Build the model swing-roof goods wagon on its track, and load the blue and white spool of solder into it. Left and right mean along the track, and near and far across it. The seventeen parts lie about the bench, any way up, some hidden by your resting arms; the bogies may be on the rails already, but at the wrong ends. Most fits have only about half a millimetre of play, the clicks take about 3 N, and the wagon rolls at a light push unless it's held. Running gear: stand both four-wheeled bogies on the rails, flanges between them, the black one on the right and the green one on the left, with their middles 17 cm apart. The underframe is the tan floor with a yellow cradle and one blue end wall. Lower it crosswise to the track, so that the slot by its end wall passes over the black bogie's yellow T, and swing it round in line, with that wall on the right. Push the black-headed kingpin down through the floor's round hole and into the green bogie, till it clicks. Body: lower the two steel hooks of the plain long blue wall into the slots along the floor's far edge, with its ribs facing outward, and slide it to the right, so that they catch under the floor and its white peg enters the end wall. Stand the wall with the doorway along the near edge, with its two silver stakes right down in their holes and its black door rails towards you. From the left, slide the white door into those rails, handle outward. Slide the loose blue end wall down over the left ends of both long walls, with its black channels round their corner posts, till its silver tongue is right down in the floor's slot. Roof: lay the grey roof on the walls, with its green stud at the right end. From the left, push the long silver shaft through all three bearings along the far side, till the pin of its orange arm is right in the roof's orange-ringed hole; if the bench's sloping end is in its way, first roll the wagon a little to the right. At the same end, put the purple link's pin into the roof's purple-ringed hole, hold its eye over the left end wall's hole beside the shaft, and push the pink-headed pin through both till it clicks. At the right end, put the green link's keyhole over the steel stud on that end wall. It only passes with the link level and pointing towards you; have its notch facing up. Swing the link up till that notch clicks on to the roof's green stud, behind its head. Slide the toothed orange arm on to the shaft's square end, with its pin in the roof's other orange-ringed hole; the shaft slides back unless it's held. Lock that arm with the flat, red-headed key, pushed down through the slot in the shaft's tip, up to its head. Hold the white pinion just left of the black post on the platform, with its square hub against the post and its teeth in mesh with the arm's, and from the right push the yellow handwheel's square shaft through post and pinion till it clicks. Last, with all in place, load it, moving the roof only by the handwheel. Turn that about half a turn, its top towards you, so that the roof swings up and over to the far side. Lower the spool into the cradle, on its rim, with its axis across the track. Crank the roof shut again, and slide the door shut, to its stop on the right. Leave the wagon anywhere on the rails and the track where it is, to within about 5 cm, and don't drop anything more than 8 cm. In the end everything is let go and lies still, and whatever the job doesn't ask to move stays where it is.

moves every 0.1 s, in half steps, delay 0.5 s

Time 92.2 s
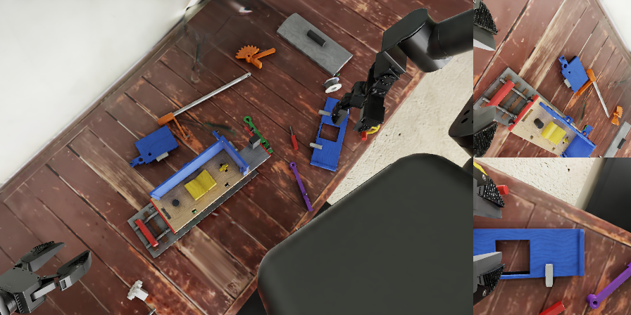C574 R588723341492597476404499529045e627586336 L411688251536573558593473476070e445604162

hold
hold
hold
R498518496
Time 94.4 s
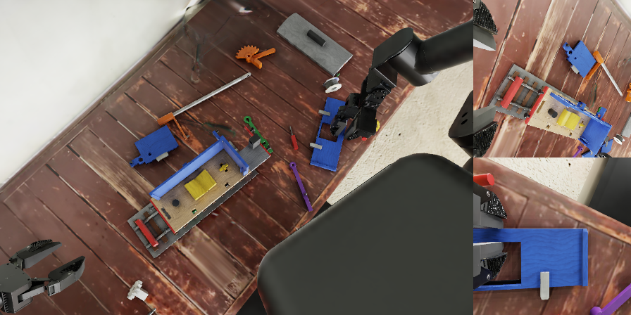C574 R588734338492597477404499529018e625594336 L410688249544574551589473462070e443606167

R490448502500500503490
R469452498500504508490
R457444493500506511490
R453436497503506511490
R449438496502506513490
R447438495502506513490
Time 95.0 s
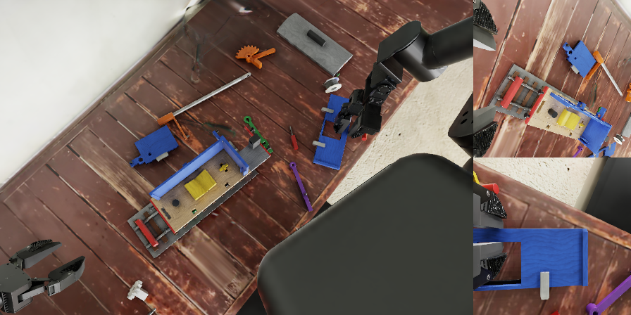C574 R588727338492597477404499529018e627588336 L410688249544574551589473462070e443606167

R449438496503506514490
R465462497502502510490
R466462495500502508490
R457448496502506510490
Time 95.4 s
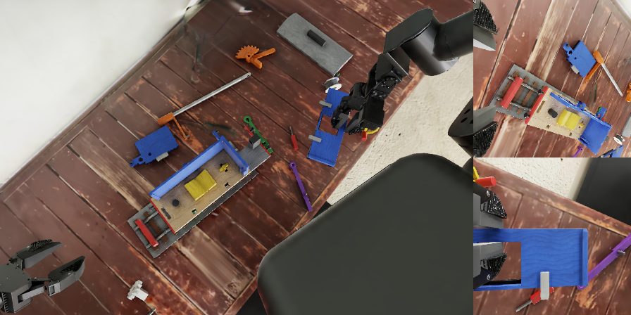C574 R580715337484596478406492534018e629579336 L410688249544574551589473462070e443606167

R449438499505508513490
R465460497502504510490
R466460495500502508490
R459448497502506510490
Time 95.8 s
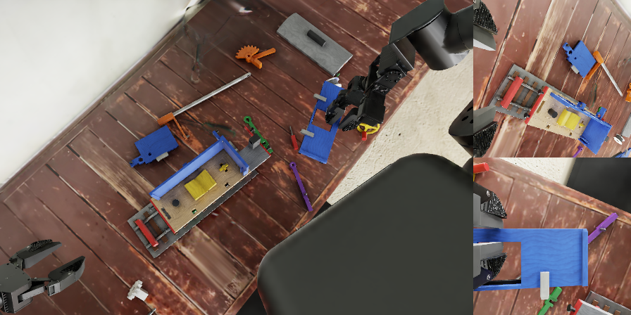C574 R573706336477595479408486537018e630571334 L410688249544574551589473462070e443606167

R449438499503506514490
R466460495502502510490e496472496
R465462497502504507490e494476497
R457454493500506508490
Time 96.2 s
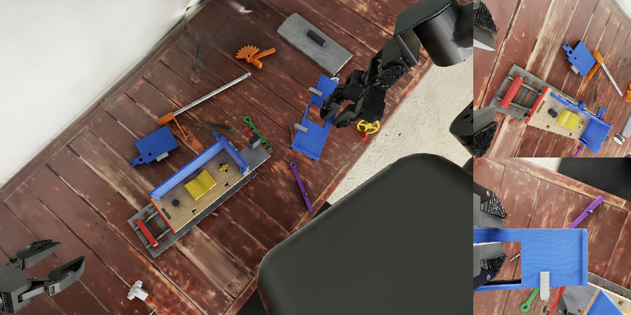C574 R567697335471594482411480540018e631565333 L410688249544574551589473462070e443606167

R445444492500506511490
R463464495500504508490
R457472493500504508490
R443470490496508510490
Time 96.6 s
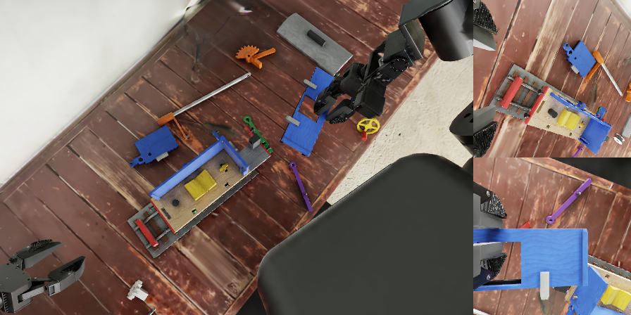C574 R559688335464592484414474544018e631559331 L410688249544574551589473462070e443606167

R427462487496508513490
R453476492499504507490
R452484487496504507490
R437488485493508507490
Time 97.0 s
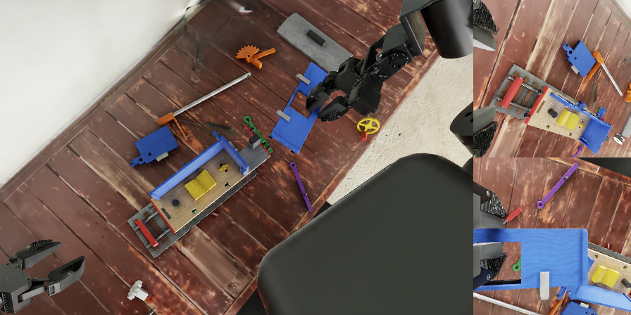C574 R551680334458590486418469548018e632556330 L410688249544574551589473462070e443606167

R422486481492508509490
R450488489495504506490
R450492489493504504490
R437496485489508503490
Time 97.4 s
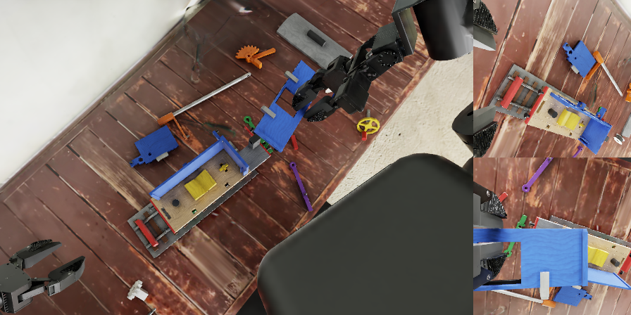C574 R541676332453587486422467553018e631559331 L410688249544574551589473462070e443606167

R422494478489508506490
R450494492494506503490
R452494487492506500490 L517494514500490494463
R437496482486508498490 L532486527497482489463
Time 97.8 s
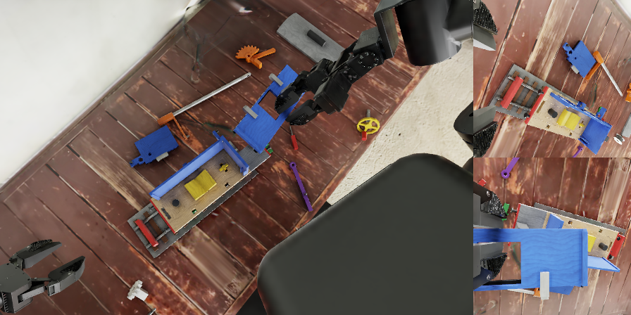C574 R530674329450585483426468559018e630567334 L410688249544574551589473462070e443606167

R421492476483508501490 L542482531498480487469
R450492492490506502490 L526486519498488493486
R453494489489506498490 L529488516497488492500
R441496481481510491490 L536484529497480489500
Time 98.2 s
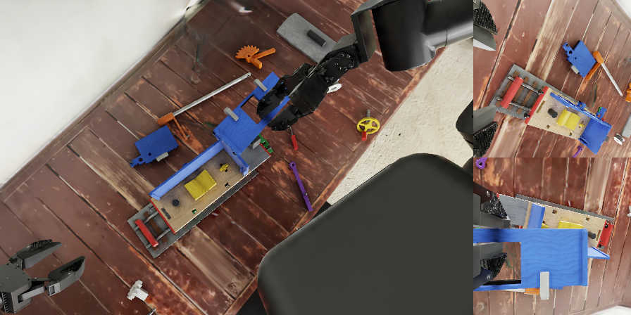C574 R520674325448583480430471565018e626576337 L411688249543574552589473464067e443605167

R430490475481508493490 L541480533500480489500
R433492481481510491490 L543480533498478487500
R433494475475512485490 L548478534495474485500
R447492483483508492490e438554499 L538482524498484487500
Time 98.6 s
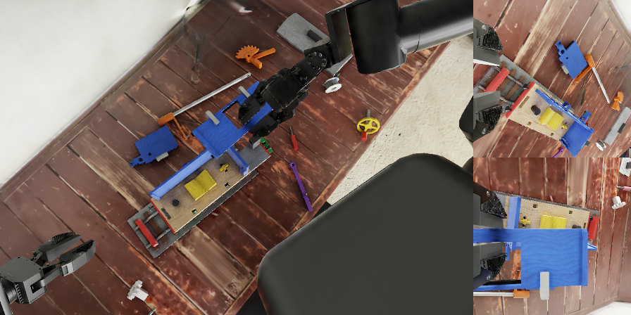C574 R509675321449582474433481572018e618590341 L417685255542572556591465477034e444604164

R449492487483508489490e433550495 L536482526498482487500
R447498475477510481490 L543482533495470485500
R437492468472512480490 L555476538497470480500e515524490
R441492475474512478490 L551478534497470480500e517528491
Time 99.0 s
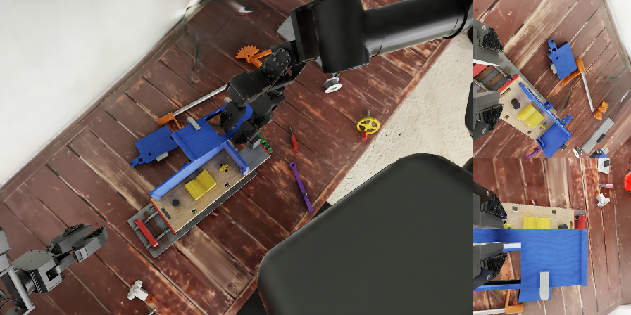C574 R496675314455581463437501578018e605602343 L426681263538569561590456494034e445604162

R450496477477510478490 L548478537497468480500
R454496476477510478490 L548480534497470480500
R461496477478510479490 L543482530497470480500
R463496481480508481490 L542484528497470480500
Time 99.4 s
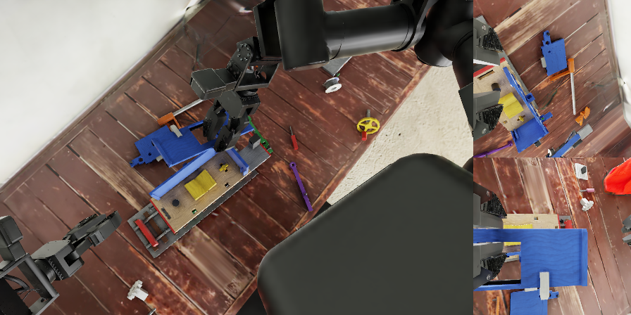C574 R486674308462580453444521580018e589612342 L434678269533567566584447512034e446605160

R467496483481506482490 L539486526497470480500
R470498483484506482490 L538488524497468480500
R473498485485506483490 L535488522497468480500
R475496485487506488490 L534490516497470480500
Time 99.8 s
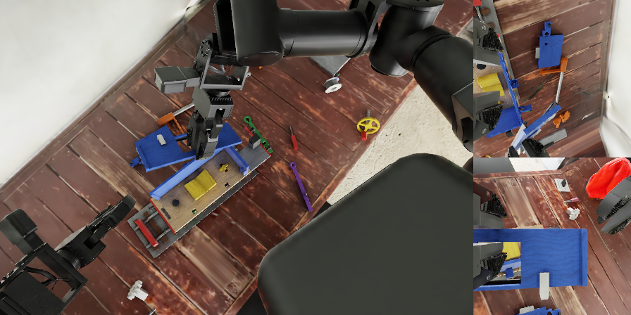C574 R477674303471576442455543578018e571615339 L442673277526565571571437532034e449610158

R477498487488506489490 L530492515497470480500
R478498485488504489490e460476496 L526492513497470480500
R486496492493502493490e473474502 L520494508498482487500
R493500507 L516496507497484489500e521522495
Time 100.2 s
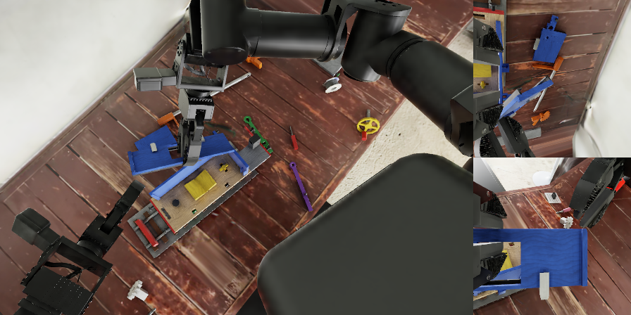C574 R472674299478571433464558573018e559615336 L448671282517564575552430549034e453613155

R497498503 L512496508497478486500e524528498
L517494508500482489500
R497496500 L514496505498478487500
L513494507497472483500
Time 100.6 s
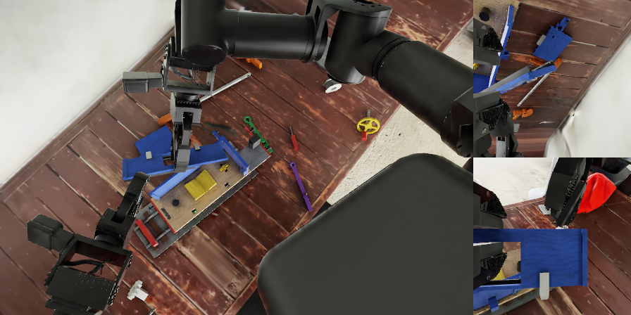C574 R468674296481568429471565570018e552613335 L453669285510564576533426559034e456616153

Re499484507 L519494507497470480500
Re499482510 L517496508497468480500
R500504508 L513496504498482487500
L511498502
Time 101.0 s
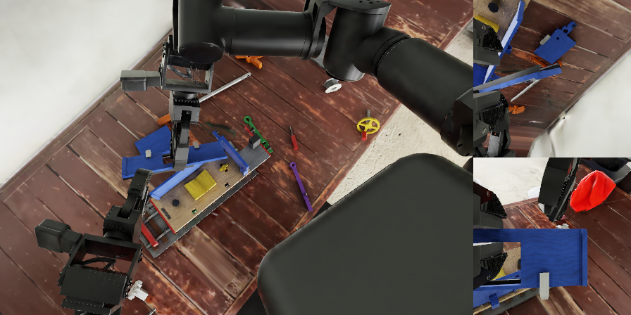C574 R468674296481568429471565570018e551611335 L453668286503566575517425564034e460621153

R501500496
hold
hold
hold
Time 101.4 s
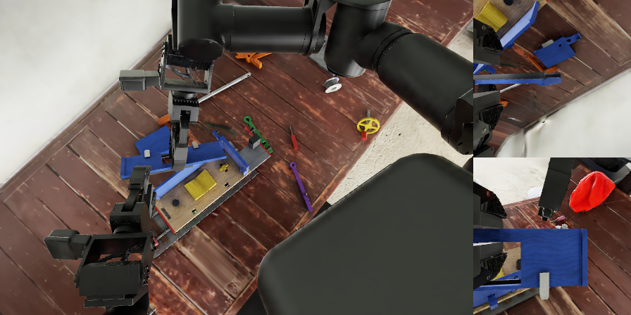C574 R468673297481568429471565570018e551610336 L456667288497567574495426567034e465626154

hold
hold
hold
hold
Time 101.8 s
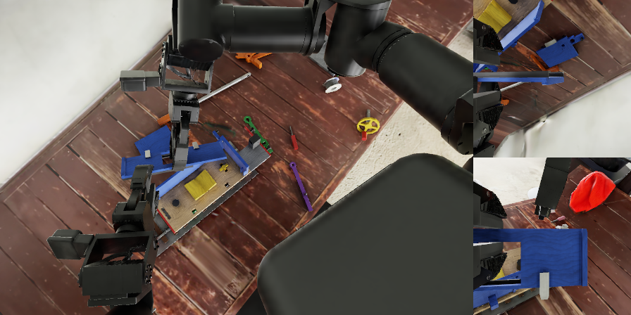C574 R468674296481568429471565570018e551609336 L456668288497567574495426567034e465627154

L500512511
L499522521
L499526524499500499500
L499518521
L499512513
L499510510
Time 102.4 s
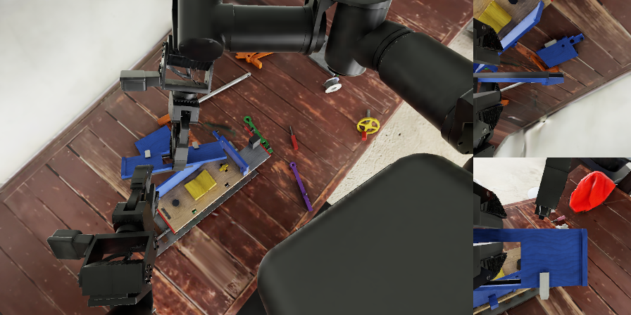C574 R468673296481568429471565570018e551609336 L456668288497567574495426567034e466628155

L498510511
L499510513
L499510513
L500510511
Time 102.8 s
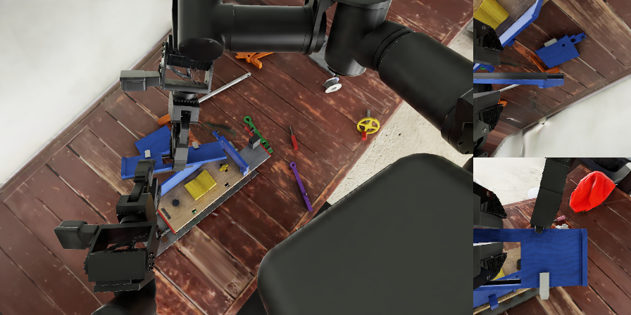C574 R468673296481568429471565570018e551609336 L456672292497568573494427568034e466630159

L500508508
L500504506499500501466
L500502503499500501466
L499500501500500500476
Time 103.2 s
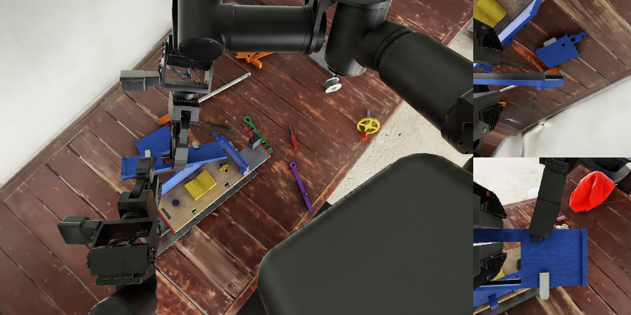C574 R468673296481568429471565570018e551609336 L456674294497568573494427568034e467632161

L499500501500500500486
L499500501500500500486
L500500500500500500486
L500502500
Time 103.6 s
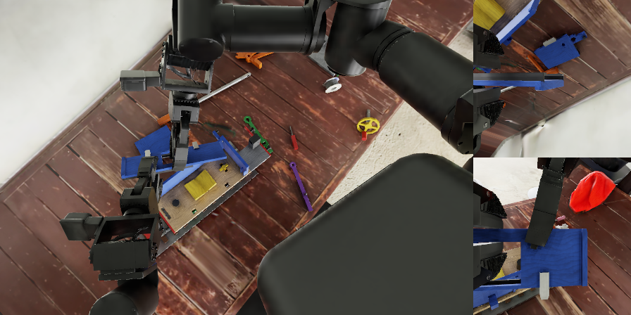C574 R468673296481568429471565570018e551609336 L456675295497568573494427568015e467633162

hold
R500500500500500500519
R500498500500500500519
R500498500500500500516
R500498500500500500507
R502494507
R503490511e503480511
R511466538e509460522
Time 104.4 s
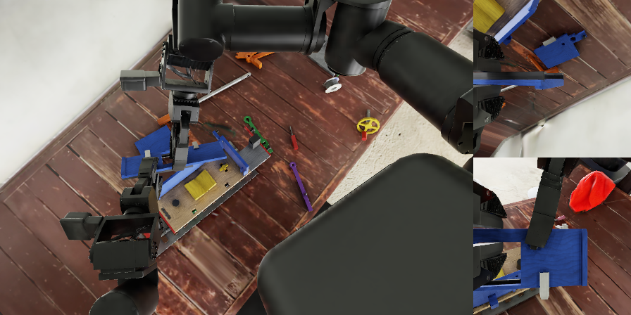C574 R468673296481568429471565570028e551609336 L456676295497569573494427568015e467633163

R516448565
R510462548
R502490516
R503506497
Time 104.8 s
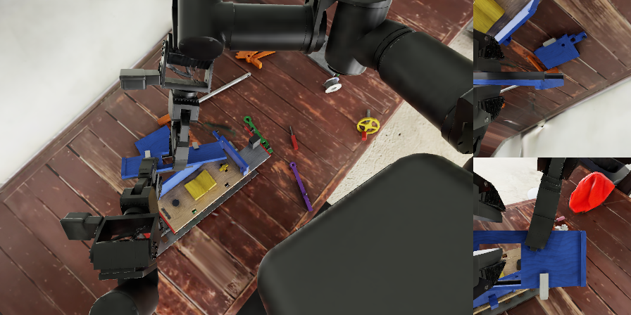C574 R468672296481567428470566569035e552607338 L456676295497569573494427568015e467633163

R501504499
hold
hold
R523514516509498505535 L512504487491494495490
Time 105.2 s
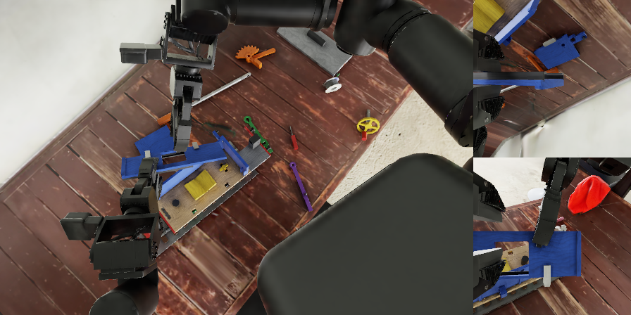C574 R470665305481567429471565570035e554601341 L456676295497569573494427568015e467633163

R546522533516494512535 L526512472484488488490
R558526541520494514527 L536514468484488485490
R556524536520492514512 L536516468483488486490
R556524534519492515500 L534514469483488486490
R558526535519492515500 L535514472484488485490
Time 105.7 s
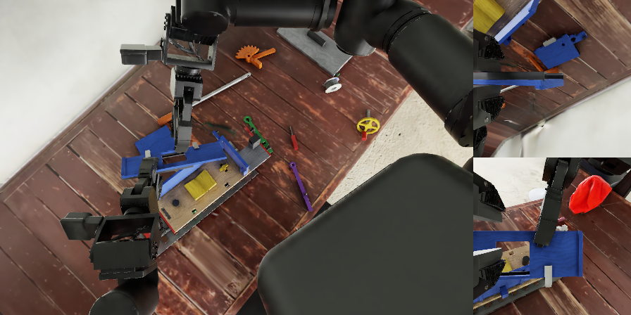C574 R471666306480569430469563571042e557601342 L456676294496570571492429570015e468633163

R559528534520492514500 L530514471481488485490
R558526532520492514500 L530514471480486484490
R550522525516494512500 L526510478483488486490
R550522525516494512500 L526510481481488485490
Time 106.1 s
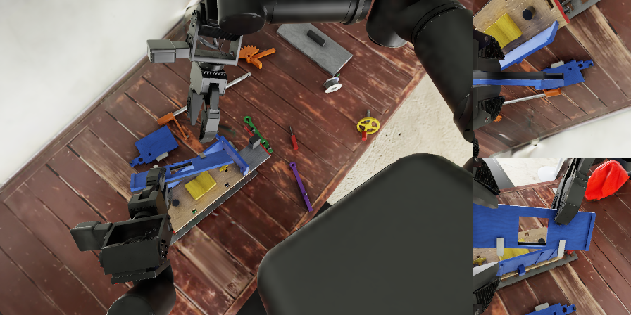C574 R482671315475576440460548578070e572601346 L463678288498579561478440577015e471636163

R555524532517492514500 L528510477478484482490
R540518521512496508500 L518504487487490488490
R537518516510496507500 L515504490484490488490e480496528
R539518523514494511500 L516508483475484482490e469494542
